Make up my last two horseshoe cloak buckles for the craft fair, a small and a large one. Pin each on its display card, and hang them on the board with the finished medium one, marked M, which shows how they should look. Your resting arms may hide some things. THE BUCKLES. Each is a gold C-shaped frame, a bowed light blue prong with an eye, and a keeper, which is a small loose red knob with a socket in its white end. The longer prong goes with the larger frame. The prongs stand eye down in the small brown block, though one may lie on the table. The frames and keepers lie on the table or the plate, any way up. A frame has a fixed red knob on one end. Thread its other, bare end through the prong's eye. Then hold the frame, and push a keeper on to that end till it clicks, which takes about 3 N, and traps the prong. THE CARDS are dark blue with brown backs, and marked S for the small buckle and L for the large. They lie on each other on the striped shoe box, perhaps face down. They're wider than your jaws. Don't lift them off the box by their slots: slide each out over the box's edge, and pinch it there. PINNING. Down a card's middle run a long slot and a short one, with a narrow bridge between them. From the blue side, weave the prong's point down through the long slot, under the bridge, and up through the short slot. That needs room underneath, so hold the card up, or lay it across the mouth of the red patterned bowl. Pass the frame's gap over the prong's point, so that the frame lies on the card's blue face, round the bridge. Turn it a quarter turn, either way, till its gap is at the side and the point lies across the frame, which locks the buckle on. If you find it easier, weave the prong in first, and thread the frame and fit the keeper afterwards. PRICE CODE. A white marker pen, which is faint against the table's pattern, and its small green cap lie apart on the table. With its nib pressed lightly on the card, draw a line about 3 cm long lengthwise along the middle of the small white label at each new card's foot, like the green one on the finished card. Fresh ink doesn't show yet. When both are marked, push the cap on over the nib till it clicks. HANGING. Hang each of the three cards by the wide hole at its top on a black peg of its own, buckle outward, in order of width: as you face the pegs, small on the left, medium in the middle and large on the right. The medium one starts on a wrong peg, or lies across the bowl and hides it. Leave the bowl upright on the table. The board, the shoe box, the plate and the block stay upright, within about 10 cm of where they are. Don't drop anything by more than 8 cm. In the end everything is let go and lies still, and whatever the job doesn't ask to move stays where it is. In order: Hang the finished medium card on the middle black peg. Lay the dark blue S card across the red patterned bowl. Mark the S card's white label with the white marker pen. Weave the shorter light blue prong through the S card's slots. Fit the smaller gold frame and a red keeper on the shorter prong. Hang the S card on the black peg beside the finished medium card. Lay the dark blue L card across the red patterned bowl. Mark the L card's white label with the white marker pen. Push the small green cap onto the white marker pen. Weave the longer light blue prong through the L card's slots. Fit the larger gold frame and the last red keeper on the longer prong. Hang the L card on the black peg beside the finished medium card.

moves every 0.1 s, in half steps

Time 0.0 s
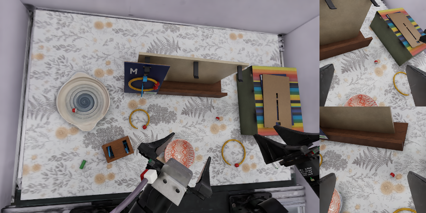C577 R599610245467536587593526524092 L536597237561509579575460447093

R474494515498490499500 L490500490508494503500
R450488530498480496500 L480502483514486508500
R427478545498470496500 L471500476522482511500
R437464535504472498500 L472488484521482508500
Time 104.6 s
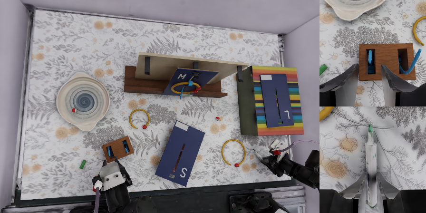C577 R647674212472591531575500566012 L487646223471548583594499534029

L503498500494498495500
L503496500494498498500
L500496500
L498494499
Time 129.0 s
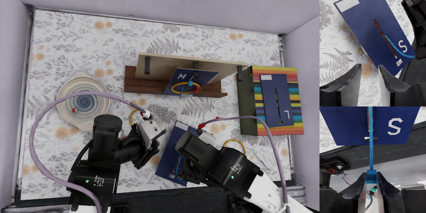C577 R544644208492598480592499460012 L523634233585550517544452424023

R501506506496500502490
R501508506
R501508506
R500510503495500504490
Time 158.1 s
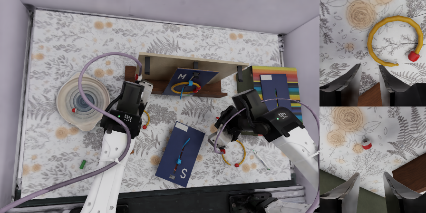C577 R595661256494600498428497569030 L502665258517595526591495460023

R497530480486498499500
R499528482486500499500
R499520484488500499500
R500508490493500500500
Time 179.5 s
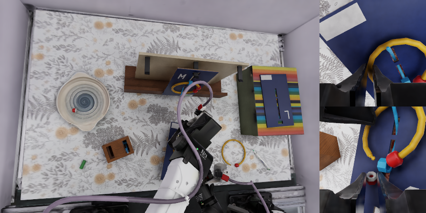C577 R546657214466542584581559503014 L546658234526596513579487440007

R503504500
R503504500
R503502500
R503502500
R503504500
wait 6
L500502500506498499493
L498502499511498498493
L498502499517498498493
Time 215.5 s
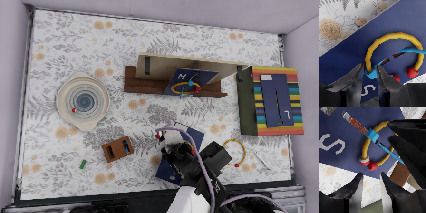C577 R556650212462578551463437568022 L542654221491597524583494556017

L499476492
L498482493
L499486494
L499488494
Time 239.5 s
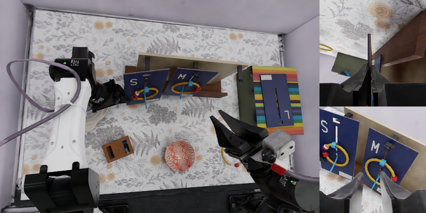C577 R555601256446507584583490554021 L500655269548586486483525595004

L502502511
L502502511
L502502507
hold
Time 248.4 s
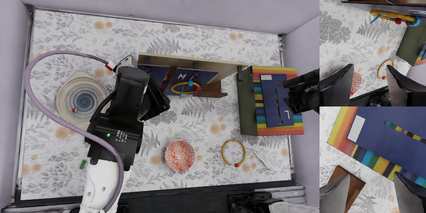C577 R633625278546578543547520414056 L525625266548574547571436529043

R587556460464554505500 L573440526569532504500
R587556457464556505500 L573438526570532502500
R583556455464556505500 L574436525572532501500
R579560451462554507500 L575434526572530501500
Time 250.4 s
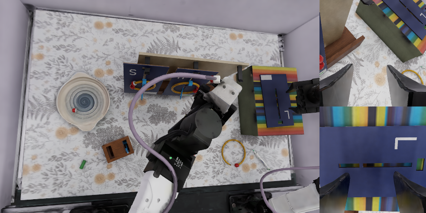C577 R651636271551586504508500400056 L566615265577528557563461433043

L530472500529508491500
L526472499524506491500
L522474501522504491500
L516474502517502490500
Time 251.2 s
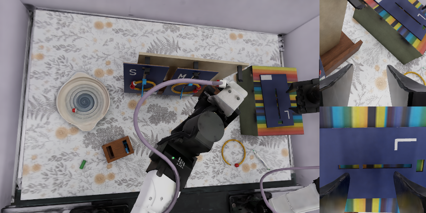C577 R652636271551586504508500400056 L569614264579525556561465429043

L509474504513500492500
L505472506510500493500
L504476505509500494500
L500484503505500496500
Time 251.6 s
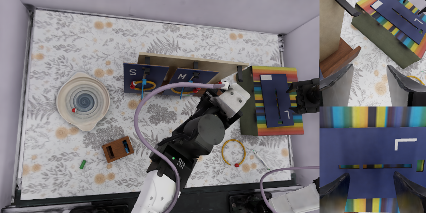C577 R652636271551586504508500400056 L570612264580520556560467427043

L499490502
L499496502
hold
hold
R498512499
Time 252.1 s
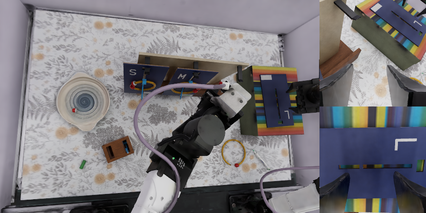C577 R652636271551586504508500400057 L570611264580519556559467426043

R496528499
R496526499
R494524505
R494518511507500500500
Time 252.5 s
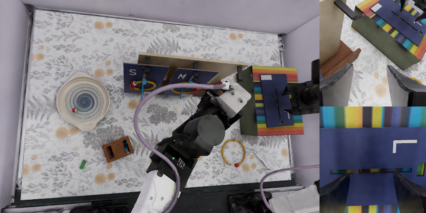C577 R652641270551586501508497400057 L570611264580519556559467426043

R493520510507500500500
R493512510507500500500
R493510510507500500500
R493508510507500500500
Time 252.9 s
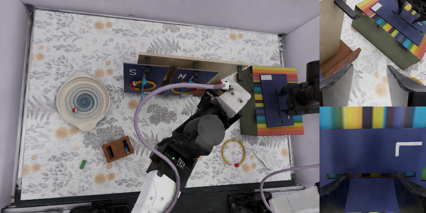C577 R652645270551586502508498400056 L570612264580519556559467427043

R492508507
R492510507
R492512507 L500496500
R491508508 L500496500
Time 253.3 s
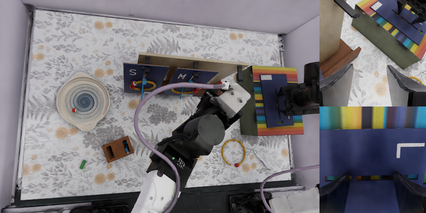C577 R652647270551586503508499400056 L570612264580520556559467427043

R491506508 L500496500
R492506507 L500496500
R492506507 L500496500
R494506505 L500496500
R492506507 L500496500
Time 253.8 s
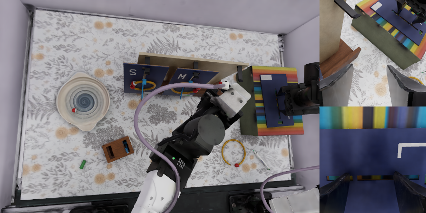C577 R652647270551586504508500400057 L570612264580519556559467427043

R494504505
R495504504
R497504500
R498504499
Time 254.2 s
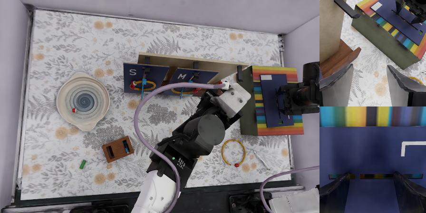C577 R651647271551586505508501400057 L570612264580519556559467427043

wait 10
R498504499
R487504498
R475504497
R465504497
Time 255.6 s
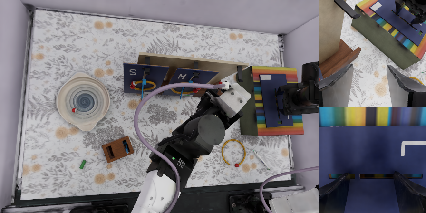C577 R650647271552585505508501400057 L570612264580519556559467427043

R461504496
R459504495
R460504493
R460504493
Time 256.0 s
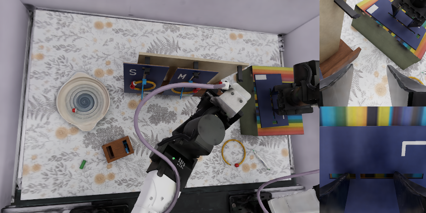C577 R644647271552585506508502400057 L570612264580519556559467427043

R460504493
R462504494
R466504495
R471504496
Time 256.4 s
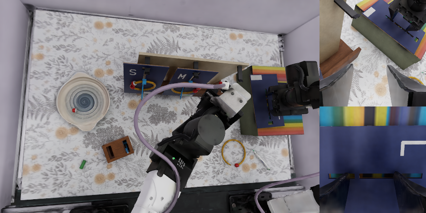C577 R639647270553585506508501400057 L570612264580519556559467427043

R478504499
R478504499
R477504501
R473504500
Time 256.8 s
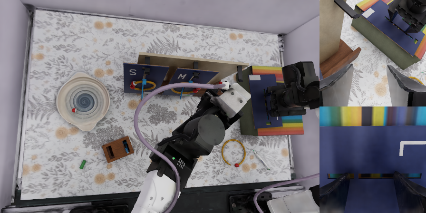C577 R637647270553585505507501400057 L570612264580519556559467427043

R472504501
R478504503
R485504504
R489502504
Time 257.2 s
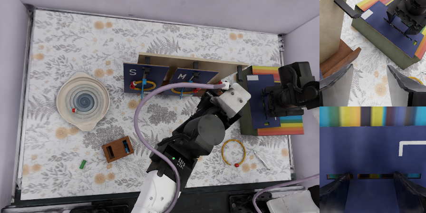C577 R635647269553585505508501400057 L570612264580519556559467427043

R489502504
R489502504
R489502504
R490502503
R492502504
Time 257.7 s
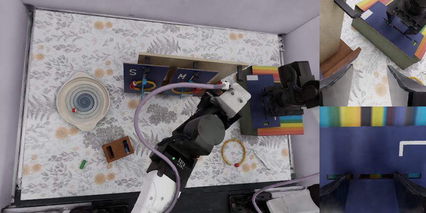C577 R635647269552585504507501400057 L570612264580519556559467427043

R493502502
R495502504
R496502502
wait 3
R494502501
R493502500
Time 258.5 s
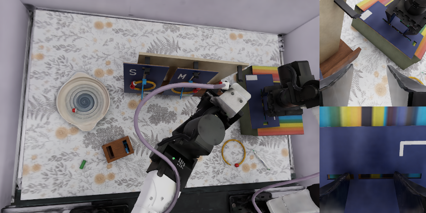C577 R634647270552586505508501400057 L570612264580519556559467427043

R493500500
R498498499
R503492500
R504486501
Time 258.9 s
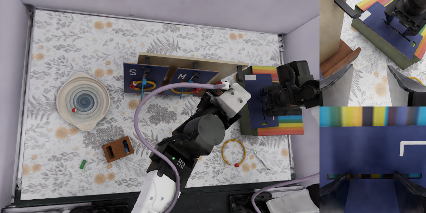C577 R633647270551586505508501400057 L570612264580519556559467427043

R504480501
R507474498
R509456494499496494500 L504474468501508498500
R512438491497492490500 L505448436502518497500
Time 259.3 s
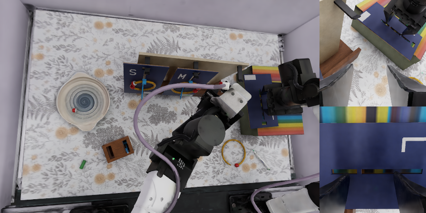C577 R631644271549587506509502400057 L570610264581518556559467426043

R514444488496482482500 L504434418502524497500
R518458483493472475500 L506436405501528498500
R521476478491470471500 L506462418498526503500
R527476477492468467500 L507482423494526505500
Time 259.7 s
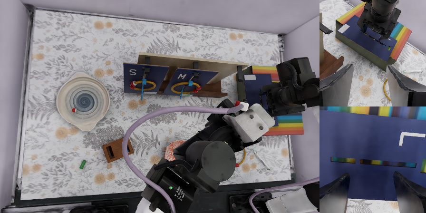C577 R629643269552585507520496402057 L570594252587510549549469418043

R533462482501468466500 L507492423492526507500
R534452488505468466500 L506496428491526508500
R533446489508468466500 L506484422494526505500
R532446491506466465500 L505476419495528504500
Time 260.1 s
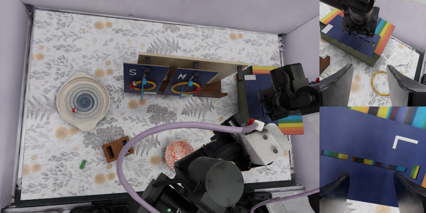C577 R629642267558580513535490407057 L570588242592508539540470414043

R532454491506470465500 L506482425495526504500
R530454487504466461494 L505498446494520505500
R528452486505462459494 L507518470492512507500
R526448482506458455493 L507534488490508510500
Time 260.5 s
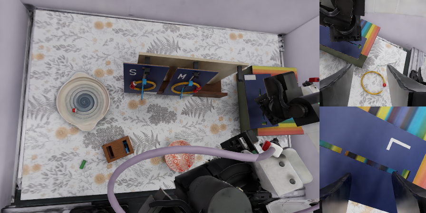C577 R629642264564574522550482415051 L570581234594505533533471410043

R523444482507456453500 L506540495489506512500
R522442484509458452500 L506540495490504510500
R519444484507458450500 L507536498490504510500
R518446483508460449495 L508532499491504508500
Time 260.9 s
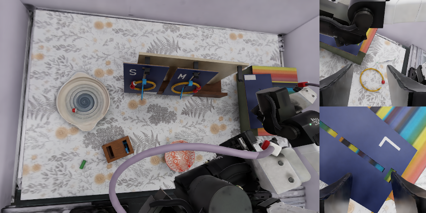C577 R627640259568564537565471430049 L570583234595508531532470410043

R514448481508460449495 L507528500494504508500
R511448478511462448494 L506522502496502505500
R507446478513464450500 L505514504
R502448477513464450495 L502504501
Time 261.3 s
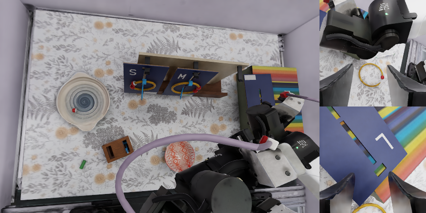C577 R624638254568552552573457448043 L571586233595511530532468411043

R501452476513466450500
R499456474513468450500
R496458475513468450500
R492460474514470451495
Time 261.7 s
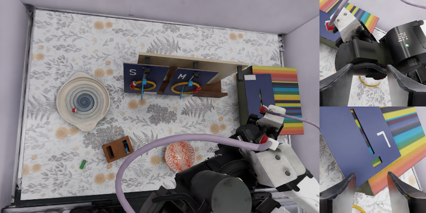C577 R620638249563540567573441466040 L571586233595511530532468411043

R487462473513470452495
R485464476513474452495
R484468478512476454500
R484474481510478453500
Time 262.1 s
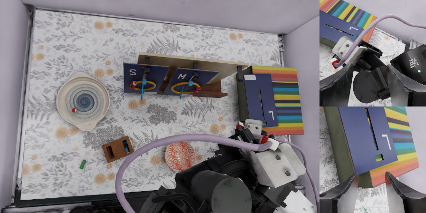C577 R614639245554529579565426483035 L571586233595511530532469411043

R485478484507480453500
R486482492505482454500
R486482499502486454500
R490492510499490452500 L500504500
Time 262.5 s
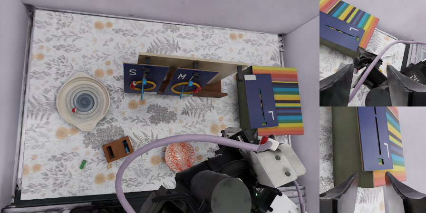C577 R608641244546522586549413496035 L571586234595511530532469410043

R494502518495494449500
R505510526493498450500
R512508531493502455500
R517498528497506468500
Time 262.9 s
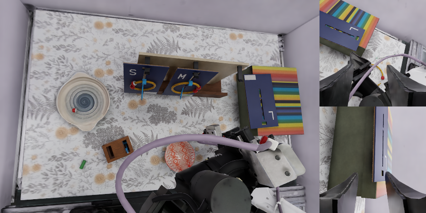C577 R605647248543518588525403508035 L571586234595511530532469410043

R525494523499508474500
R529490521500510483500
R530492520501510486500
R527496517501508488500
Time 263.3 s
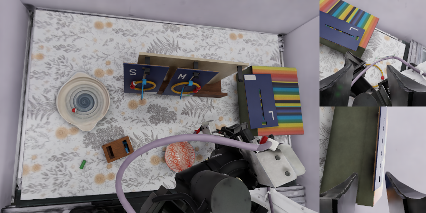C577 R606649251545517587513402512035 L571586234595511530532469410043

R524494518502508491500
R522494517503508492500
R524492518503508492500
R522490517504508495500
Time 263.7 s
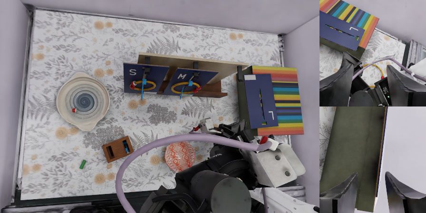C577 R607651253546517587506401516035 L571586234595511530532469410043

R520486513506508499500
R518482509509508502500
R518480506509510504500
R518480506509510504500
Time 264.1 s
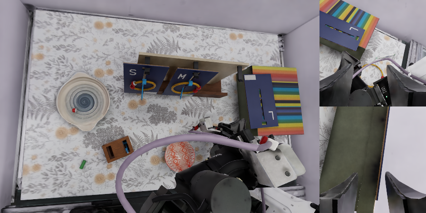C577 R607651254546517587504402517035 L571586233595511530532469410043

R519480504509510504500
R519480504509510504500
R518482503509508504500
R512482501508506503500
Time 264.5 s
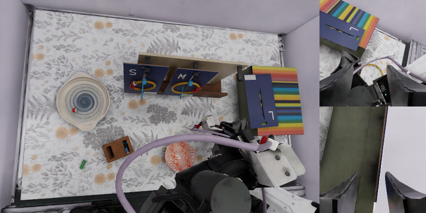C577 R609651255548516586506401515035 L571586233595511530532469410043

R506486499506506502500
R505488496504504501500
R502490497
R501492498
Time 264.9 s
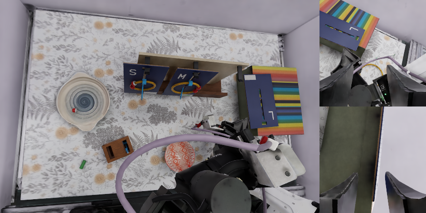C577 R609650255549515586506401513035 L571586233595511530532469410043

R500494500
hold
hold
hold
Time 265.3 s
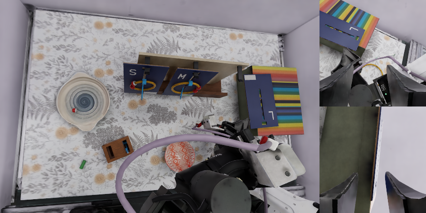C577 R609649255550514586507401513035 L571586233595511530532469410043

hold
R509500504503500500500
R520500507
R527502510505498496500
R534510508504498495500
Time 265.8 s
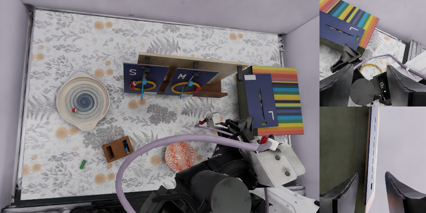C577 R612646256552511585508401508035 L571586233595511530532469410043

R531518508500494493494
R524524508499492492494
R518524509499490492500
R509524504496490492500
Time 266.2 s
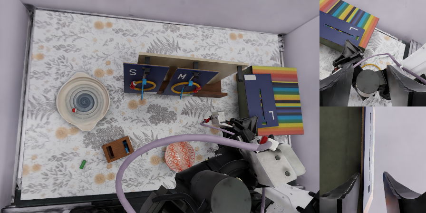C577 R616646257553507585507400505030 L571586233595511530532469410043

R508522506496490495500
R509522504495490494500
R514526505496492492500
R515528504494492491500
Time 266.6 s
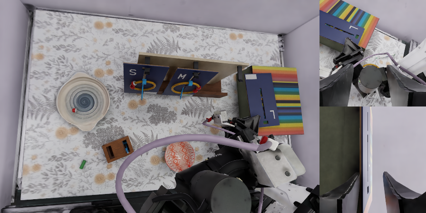C577 R619646258553505585506400502030 L571586233595511530532469410043

R508528503493492492500
R502524501494492495500
R497524500494490495500
R498526499492490494500
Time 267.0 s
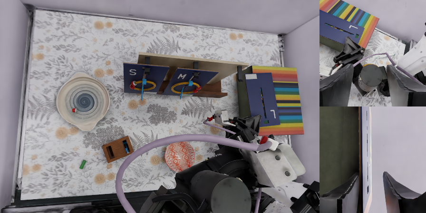C577 R620645258553504585505400501030 L571586233595511530532469410043

R498526499492492494500
R498528499490492493500
R498526499491494496500
R500516500494494498500
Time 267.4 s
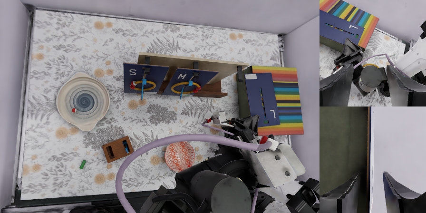C577 R619648258550505586503400504030 L571586233595511530532469410043

R500506500
hold
hold
R500488500500502500480
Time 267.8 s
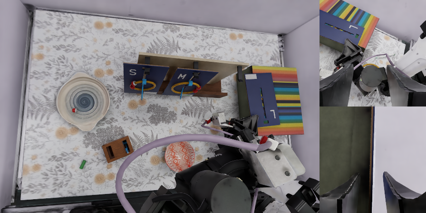C577 R619649258549506587502400506027 L571586233595511530532469410043

R500478500500502500480
R502476501500502500477
R500474500503502502490
R499480502
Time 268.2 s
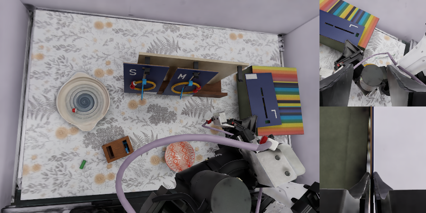C577 R619647258549506587502400506004 L571586233595511530532469410043

R499490502
R499492502
R499492502
R499492502
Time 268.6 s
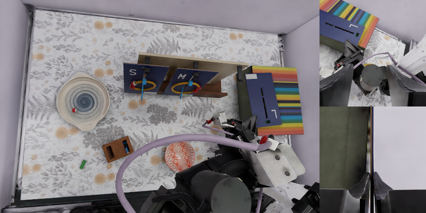C577 R619647258549506587502400506004 L571586233595511530532469410043

R499492502
R499494502
R499494502
R499494502
